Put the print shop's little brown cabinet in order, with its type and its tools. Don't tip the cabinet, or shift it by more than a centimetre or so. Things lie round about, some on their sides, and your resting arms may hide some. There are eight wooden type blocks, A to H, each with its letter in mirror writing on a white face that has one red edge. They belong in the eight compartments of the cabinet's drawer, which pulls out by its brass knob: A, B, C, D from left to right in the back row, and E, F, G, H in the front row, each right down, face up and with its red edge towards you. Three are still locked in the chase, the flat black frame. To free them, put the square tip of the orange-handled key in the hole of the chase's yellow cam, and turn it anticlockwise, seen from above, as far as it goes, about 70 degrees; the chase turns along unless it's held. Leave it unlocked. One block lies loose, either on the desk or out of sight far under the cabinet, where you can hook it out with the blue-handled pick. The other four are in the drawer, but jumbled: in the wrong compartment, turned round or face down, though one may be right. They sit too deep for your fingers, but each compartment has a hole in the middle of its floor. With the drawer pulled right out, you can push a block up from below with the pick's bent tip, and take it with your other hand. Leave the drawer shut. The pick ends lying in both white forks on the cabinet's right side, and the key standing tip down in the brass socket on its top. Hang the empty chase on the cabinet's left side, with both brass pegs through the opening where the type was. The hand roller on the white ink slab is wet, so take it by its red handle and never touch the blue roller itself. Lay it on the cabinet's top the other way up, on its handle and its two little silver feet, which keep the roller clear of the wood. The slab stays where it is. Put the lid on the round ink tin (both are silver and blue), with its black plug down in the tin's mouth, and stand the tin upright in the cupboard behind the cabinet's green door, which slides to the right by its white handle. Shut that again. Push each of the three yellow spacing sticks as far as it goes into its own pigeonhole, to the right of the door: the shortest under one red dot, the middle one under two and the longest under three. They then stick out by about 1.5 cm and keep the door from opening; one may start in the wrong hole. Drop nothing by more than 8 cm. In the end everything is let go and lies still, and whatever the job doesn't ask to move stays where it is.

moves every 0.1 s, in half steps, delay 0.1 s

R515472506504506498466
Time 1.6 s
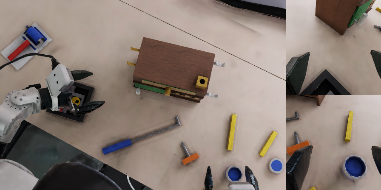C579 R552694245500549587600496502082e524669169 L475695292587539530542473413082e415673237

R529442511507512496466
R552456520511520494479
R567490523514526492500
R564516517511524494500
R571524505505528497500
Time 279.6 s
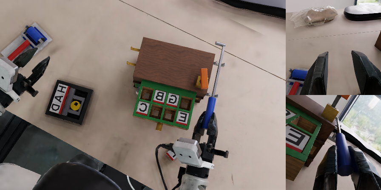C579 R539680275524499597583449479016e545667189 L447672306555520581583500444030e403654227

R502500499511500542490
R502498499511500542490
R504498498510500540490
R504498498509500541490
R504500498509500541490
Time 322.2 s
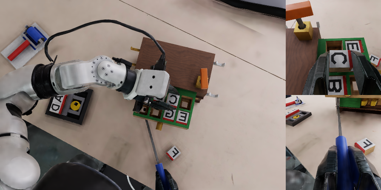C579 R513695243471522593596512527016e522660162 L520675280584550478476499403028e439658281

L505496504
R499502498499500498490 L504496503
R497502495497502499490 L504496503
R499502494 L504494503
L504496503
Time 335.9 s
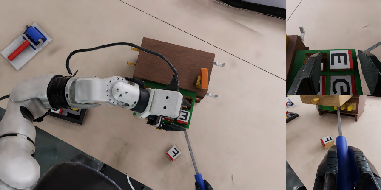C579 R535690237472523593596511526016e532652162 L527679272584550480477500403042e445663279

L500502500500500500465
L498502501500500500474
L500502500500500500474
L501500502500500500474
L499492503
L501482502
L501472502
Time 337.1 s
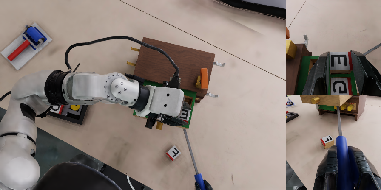C579 R535690237472523593596511526016e532652162 L526672272584551480477500403027e445660280

R500516500 L444458515497502495490
R499520498 L441474509497504495490
R499520498 L442484507
R499520498 L440492512
R499514498 L466486505
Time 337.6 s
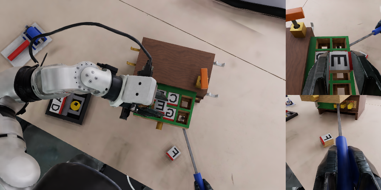C579 R535692238472522593596511527016e531654163 L512669276584551479477498403027e434657279

R499512498 L480498504503500496490
R499510498 L484510504
R499510498 L483518507
R499510498 L486514508
R497508499 L490510508
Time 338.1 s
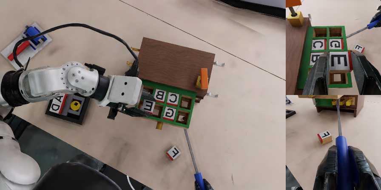C579 R536694238473522594596511525016e531656164 L507671276584550478476498403027e427657276

R497508499 L490508508
R496506497 L492508507
R497506499 L490510508503498501490
R497506499 L492508507
R497506499 L494506506
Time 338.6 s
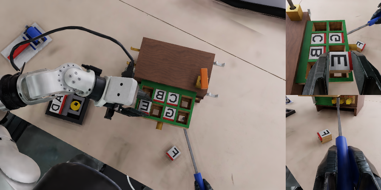C579 R536695238473522594596511525016e530657164 L506674276584550479476499403027e425657274

R497504499 L496502505
L497500504
R497502499503498501490 L497500504
L497500504
L497500504
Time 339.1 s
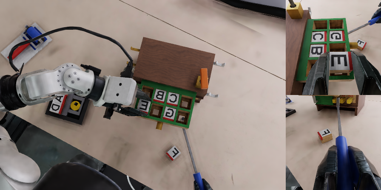C579 R535696238472521594596511526016e530657164 L505674276584550479476500403027e424657274

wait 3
L499502503501498502490
L499504503
L500504500
L500506500
L500508500
L499510498
L501510497
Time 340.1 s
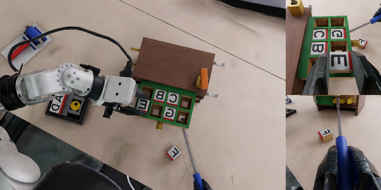C579 R535696238472521594596511526016e530658164 L505675277584551480477500403027e424657274

L501510497
L501510497
L501512497
L501514497
L501514497
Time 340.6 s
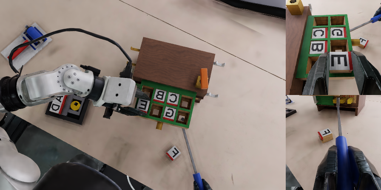C579 R535696238472521594596511526016e530658164 L505676277584550480477500403027e424658273

L501510497
L501508497
L501506497
L501504497
L501504497
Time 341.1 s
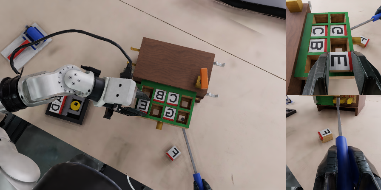C579 R535696238472521594596511526016e530658164 L505677277584551481477500403027e424658273

L501504497
hold
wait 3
R510494472 L500500500499500503514
R522490445 L500500500499500503514
R533486432501502497490 L500498500498500501512
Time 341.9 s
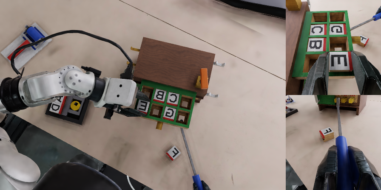C579 R536696233471522593595512527016e530656163 L505678277583552480477499403038e424659273

R543468442508506493490 L500492500
R547452449510506490490 L498486501
R551444456512508489490 L498482501
R552438462514508488490 L495474503
R553434464515510490490 L494470501
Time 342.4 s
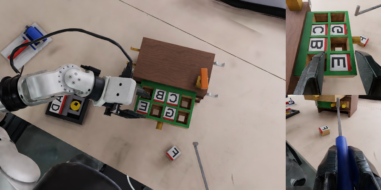C579 R544687222474517595597505525016e528650160 L504676277583552480478499403040e424657274

R554434466515510490490 L492468502
R560420467514516488490 L491440500
R567406468515524485490 L490412503
R554408486509534491490 L489398501
R538418507506540494490 L488402500
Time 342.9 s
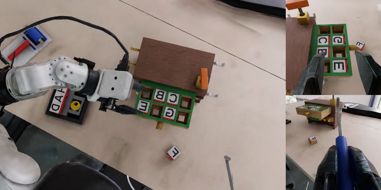C579 R554673215486512598599496515016e527642158 L503665278584551480477501403040e424653276

R519442535500538500490e474442489 L488470500
R510458552496536502490 L489534501
R502476549495526503490 L492560502
R499490560496516505490 L500530504505500497500
R501498572497510504490 L502506504506500499500
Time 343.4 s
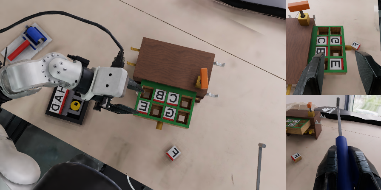C579 R557663223512513598599498488016e525631157 L501664278583552480478498403040e423651276

R502506579497506506490
R501512577497502506490
R501516577497500506490
R499520573497498506490
R495522574497500506490
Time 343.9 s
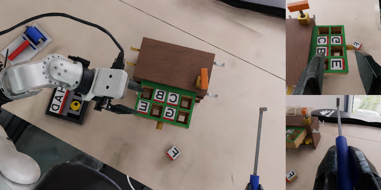C579 R557664240512513598599501488016e534634161 L501664277583552480477499403040e423651275

R490524574495502507490
R486526569493502508490
R477528567491506509490e540532544
R475528566490510510490e536540544
R468530563487508509490
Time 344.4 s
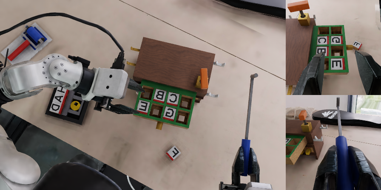C579 R554667257512514598599505488016e545640171 L501664278583552480477499403040e423651276

R463536561484508509490
R460536556484510509490
R459534550484510509490
R468530533485506506490
R478530526488504502490
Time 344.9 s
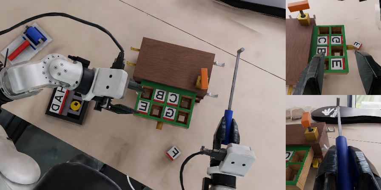C579 R546670271517520596598510481016e550653182 L501664278583552480477499403040e423651276

R484526520491504500490
R486522521496504500490
R492516518496504497490
R495510516
R497506515
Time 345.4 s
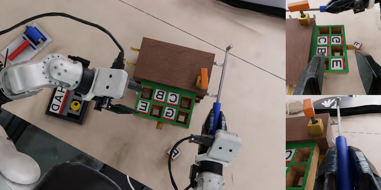C579 R542676276519527595597513477016e549660189 L501664278583552480477499403040e423651276

R498504513500502496490
R497502515
R497502515500502496490
R500498512
R501494506
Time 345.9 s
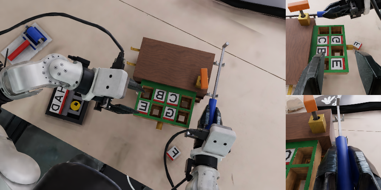C579 R540679278520528594596512476016e549663192 L501664278583552480477499403040e423651276

R503492505
R503490505
R503488505
R503488505
R502490504
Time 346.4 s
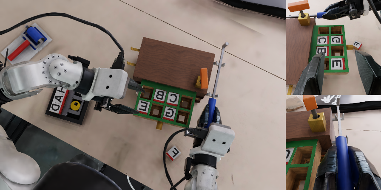C579 R540679278520529594596511476016e548663192 L501664278583552480477499403040e423651276

R504492503
R503494501
R500496500
hold
hold
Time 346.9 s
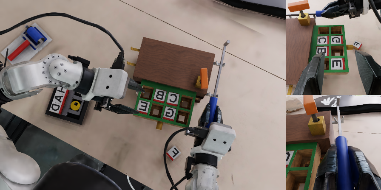C579 R541678279521527594596511476016e549663193 L501664278583552480477499403040e423651276

hold
hold
R500506500
R500510500
R500516500
R500520500500500500490
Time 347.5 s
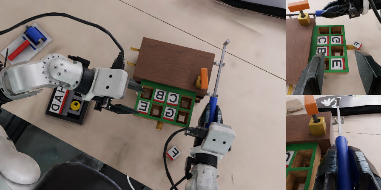C579 R541679279521527594597510476016e548664192 L501664278583552480477499403040e423651276

R500522500
R499520498
R499520498
R499518498
R499514498
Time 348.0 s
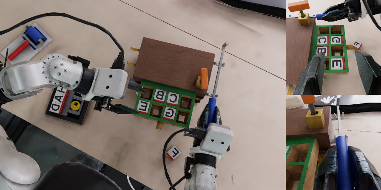C579 R541682279521526594597509476016e547665192 L501664278583552480477499403040e423651276

R499510498
R497506499
R497506499
R497506499
R497506499
R499506498
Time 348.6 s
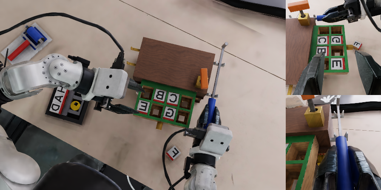C579 R541682279521526594597509476016e547665192 L501664278583552480477499403040e423651276

hold
hold
hold
hold
R500500500500500500514 L500500500500500500509
R500500500500500500513 L500500500500500500509
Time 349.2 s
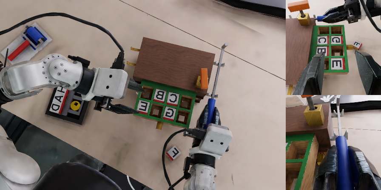C579 R541683279521526594597510476017e547666192 L501664278583552480477499403043e423651276

R500500500500500500511 L500500500500500500505
hold
hold
hold
hold
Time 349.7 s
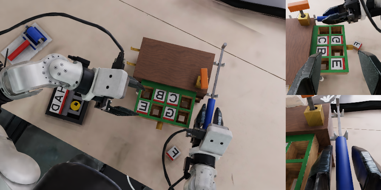C579 R541683279521526594597510476028e547665192 L501664278583552480477499403048e422651275

R500490496 L491494505512504493500
R497480490 L482488510527508487500
R499464485 L475482513538510482500
R499456482 L478474514543512479500
R525454479505502509500 L481476511541514482500
R548456476510504515500 L482478510538514486500
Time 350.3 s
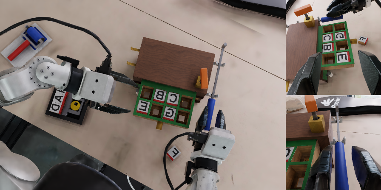C579 R542677275521526594597509476028e549660188 L496662279587548485472522406048e416651270

R565452478515508519500 L484484509533512489500
R569452471515512515500 L483492507530512493500
R568456463514516513500 L481496506529512495500
R567458456512516509500 L479498507530510497500
R562458450511518503500 L478502505530512500500
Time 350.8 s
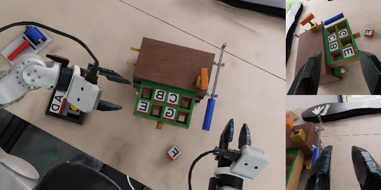C579 R554671268525524594593521469028e549651180 L493661280588546486466540415048e413651266

R558460443508518498500 L478504505530512502500
R552460442507518496500 L480506504529512503500
R541470441507510487500e461474450 L477510504528514505500
R534484438502502478500e454490450 L476512502529514507500
R526496443499496473500 L476512502524512507500
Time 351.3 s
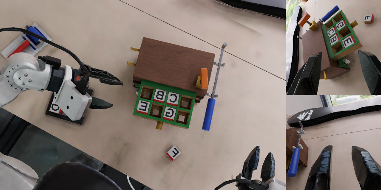C579 R565668253537523590588521458028e543641169 L488662281585551488457556429048e410651263

R517516443492488468500 L473516501528514510500
R509532442490482465500 L469520501530518513500
R507528459490488474500 L466524500532520517500
R503516480495494487500 L464526501533520518500
R500506496 L462530502532520521500
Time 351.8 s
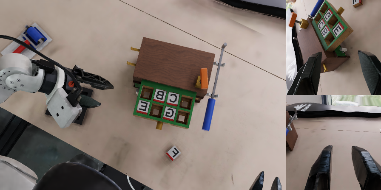C579 R567672242534519592594501465028e535642162 L482666280579561490443565449048e409651260

R503504496 L462532502531520524500
R504504495 L460532501531520527500
R504504495 L460532501529520528500
R503502496 L458534502529518528500
L459534504527518529500
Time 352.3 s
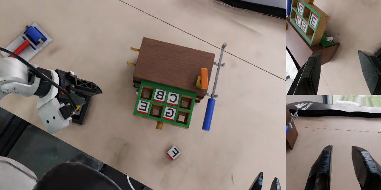C579 R567672242533519592594500466028e535642162 L475673281565576495426562475048e408650259

L458534502526518531500
L458534502526520531500
L456536503524518532500
L455534504523518533500
L455534504524518535500
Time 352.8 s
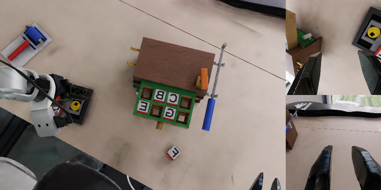C579 R567672241534519592594500466028e535642162 L465680282545589505411545499048e407648258

L455534504522518536500
L455536504522518536500e494476497
L453536505520516537500e494474497
L455538502519518535500
L461534503517516532500
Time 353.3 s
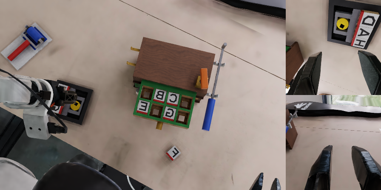C579 R567672241534519592594500466028e535642162 L457686284524596515404522516048e406644258

L468528499512512523500
L474528498508508519500
L483528498505504513500e499496498
L485528497501504511500e500494500
L487526498500502509500
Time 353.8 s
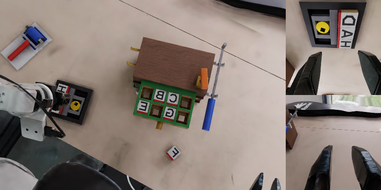C579 R567672241534519592594500466028e535642162 L452691285512596523403506525048e406644257

L488524495499502507500
L487524498500502509500
L488522500502502508500
L492520498
L493514495
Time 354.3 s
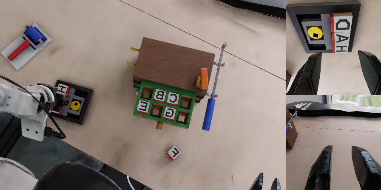C579 R567672241534519592594500466028e535642162 L450695286507596526404500528048e406644258

L494508494
L496506493
L497506495
L497506495
L497506495
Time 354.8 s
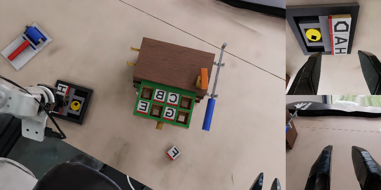C579 R567672241534519592594500466028e535642162 L450696285507596526404500528048e406645258

L497504495
hold
hold
hold
hold
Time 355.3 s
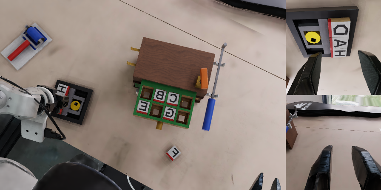C579 R567672241534519592594500466028e535642162 L450696285506597525404499527048e406645258

L501510502
L501520502
L500524504499500503500
L497518504
L497516504
L499516503
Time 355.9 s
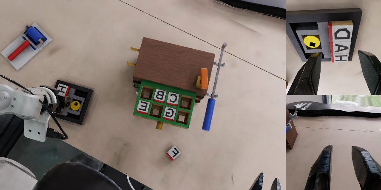C579 R567672241534519592594500466028e535642162 L450699285506597525404499527048e407647258

L500516504
L499516503
L499516503
L500510504
L499504503
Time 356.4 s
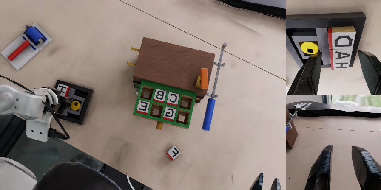C579 R567672241534519592594500466028e535642162 L450703285506597524404499527048e407649258

hold
hold
hold
L501498502500502500460
L501500502500502500460
L501500502500500500465
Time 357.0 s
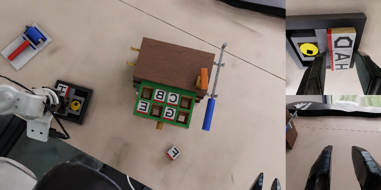C579 R567672241534519592594500466028e535642162 L450703286506597524404499527032e407649258

L498500501501500502474
L498500501501500502474
L500500500500500500474
L500492500
L500488500
L500482500
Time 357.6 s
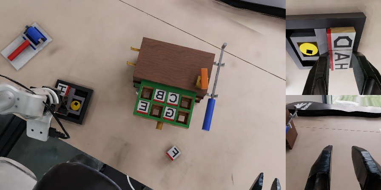C579 R567672241534519592594500466028e535642162 L450703286505597525404498528027e407648258

L504480498
L501472497
L503466496
L504474498
L504486500
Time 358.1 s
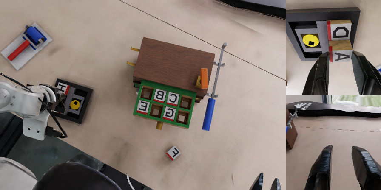C579 R567672241534519592594500466028e535642162 L450698286505597525404498528027e407645259

L502496499
hold
hold
hold
hold
